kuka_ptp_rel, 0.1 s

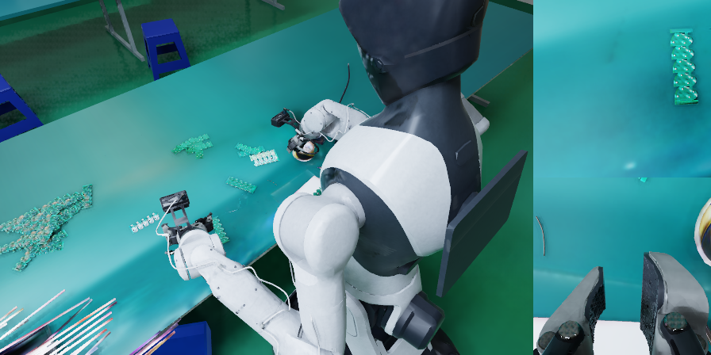R joints -59 -63 55 -110 -67 32 87, 447 -144 126, 45 9 -89, 15 -99 -2, 21. L joints 109 -79 -123 -132 51 -29 -60, 357 353 207, 78 -21 -59, -26 -97 -1, 120. Camera -174 501 999, 50 -42 -76, -65 -76 0

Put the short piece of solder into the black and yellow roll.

R: PTP_REL {A1 4.98, A2 -0.46, A3 -5.42, A4 3.91, A5 4.58, A6 2.89, A7 0.00}
R: GRIP(16.4)
